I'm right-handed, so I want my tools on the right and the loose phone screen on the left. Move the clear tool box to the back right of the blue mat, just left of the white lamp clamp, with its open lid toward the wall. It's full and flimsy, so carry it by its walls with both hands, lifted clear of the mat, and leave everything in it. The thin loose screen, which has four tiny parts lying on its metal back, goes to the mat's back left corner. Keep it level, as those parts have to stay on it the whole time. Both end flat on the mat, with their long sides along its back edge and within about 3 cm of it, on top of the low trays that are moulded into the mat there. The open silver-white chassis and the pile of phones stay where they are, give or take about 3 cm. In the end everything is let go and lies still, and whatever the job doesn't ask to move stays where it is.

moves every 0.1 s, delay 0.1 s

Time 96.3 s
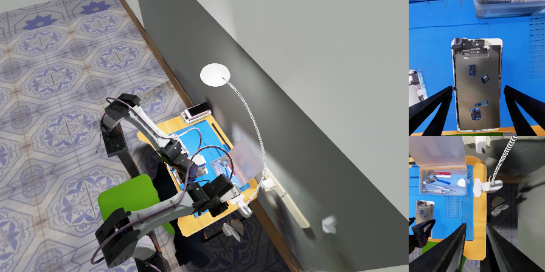C557 R514738323537590522542504410031 L483768370531594513541499409079

L500500500500500500490
L500500500500500500490
L500500500500500500490
L500500500500500500490
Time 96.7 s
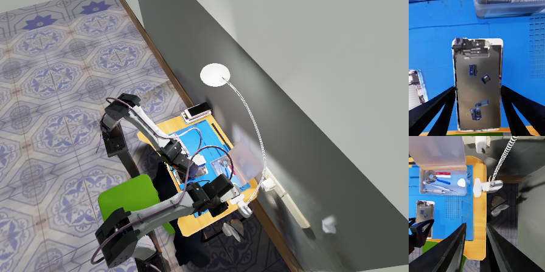C557 R514738323537590522542504410031 L483768370531594513541499409070

L500500500500500500495
L500500500500500500495
L500500500500500500495
L500500500500500500505
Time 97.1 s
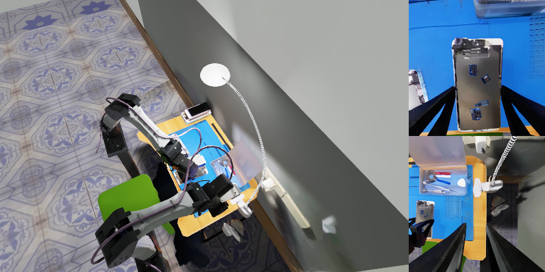C557 R514738323537590522542504410031 L483768370531594513541499409070

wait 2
L502492498499500498500
L504484497498500497500
L505475496497500496500
L506467496497500496500
L507459498497502495500
L509452500497504495500
L511452507497508494500
L513456512497511494500
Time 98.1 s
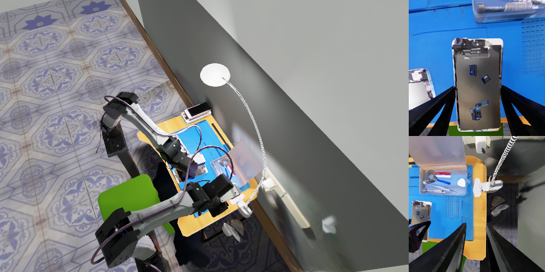C557 R514738323537590522542504410031 L483761369532594512537499407070

L514464520498515495500
L513472526500519496500
L512481528501522497500
L512484526500525497500
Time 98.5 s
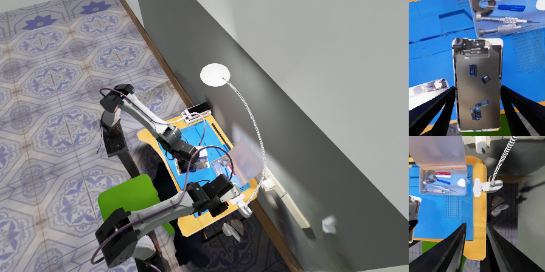C557 R514738323537590522542504410031 L486756377533594507523500403070

L514483523499526496500
L515482522499527495500
L516480521498527494500
L516481521498527494500
